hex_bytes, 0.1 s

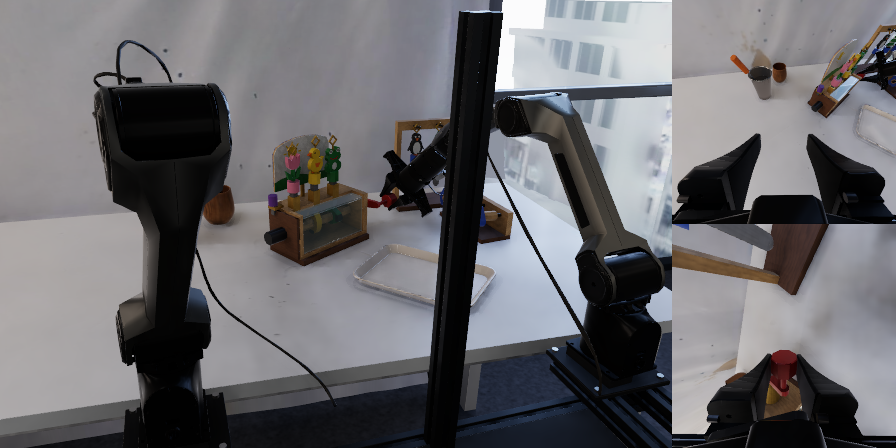R 126 463 1217, -48 73 50, 51 69 -52, 30. L -246 291 842, -1 65 76, 100 -1 2, 60. Camera 528, 0 40 92, 100 0 0

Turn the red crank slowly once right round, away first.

7FE7C9803800800800FFF800800800800800800653
